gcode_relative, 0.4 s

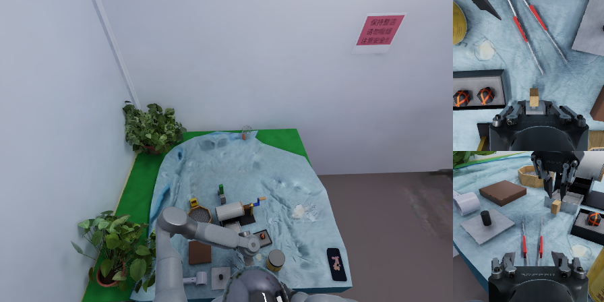R 242 -75 35, 58 58 -57, 71 -71 0, 65. L 390 -13 68, 34 7 -94, -21 98 0, 29. Camera -54 47 1345, 67 -1 -75, -5 -100 -2

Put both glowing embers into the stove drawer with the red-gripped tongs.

T1 G91 G1 X8.4 Y8.2 Z-8.6 A0.0 B0.0 C-0.4 S65.5
T2 G91 G1 X0.3 Y1.5 Z-1.6 A0.1 B0.1 C0.1 S28.8
